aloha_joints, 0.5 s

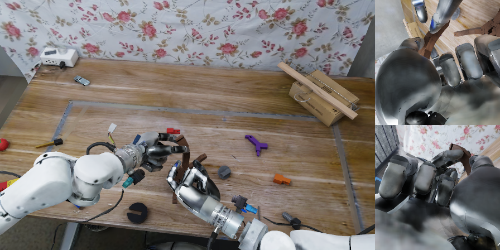R joints 9 -69 -128 -127 -156 -35 28, 414 -12 216, 94 25 -22, 19 -95 -26, 32, tips 30 -137 246, 30 -179 245, 29 -143 144, 51 -138 138, 63 -148 117. L joints 43 53 30 -139 -71 54 37, 456 -8 225, 5 -94 -34, 69 28 -67, 12, tips -38 158 226, -39 180 226, -14 157 133, 6 159 130, 23 168 117. Camera 36 -36 891, 60 4 -80, 6 -100 0
[0.742, 0.919, 0.520, -2.430, -1.248, 0.942, 0.649, 0.13, -0.038, 0.158, 0.226, -0.039, 0.180, 0.226, -0.014, 0.157, 0.133, 0.006, 0.159, 0.130, 0.023, 0.168, 0.117, 0.164, -1.204, -2.230, -2.214, -2.723, -0.616, 0.484, 0.34, 0.030, -0.137, 0.246, 0.030, -0.179, 0.245, 0.029, -0.143, 0.144, 0.051, -0.138, 0.138, 0.063, -0.148, 0.117]

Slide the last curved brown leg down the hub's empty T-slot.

[0.742, 0.917, 0.521, -2.430, -1.247, 0.943, 0.650, 0.00, -0.039, 0.158, 0.226, -0.039, 0.180, 0.226, -0.014, 0.157, 0.133, 0.006, 0.159, 0.130, 0.023, 0.168, 0.117, 0.157, -1.256, -2.257, -2.266, -2.770, -0.599, 0.498, 0.36, 0.030, -0.137, 0.246, 0.030, -0.179, 0.245, 0.029, -0.143, 0.144, 0.051, -0.138, 0.138, 0.063, -0.148, 0.117]
